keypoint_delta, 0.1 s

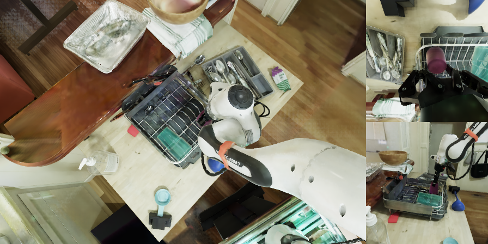R 98 785 241, -14 98 15, -72 0 -70, 59. Camera 915, 0 97 26, 100 0 0

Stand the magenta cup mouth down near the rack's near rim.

R508500492469501471527500526
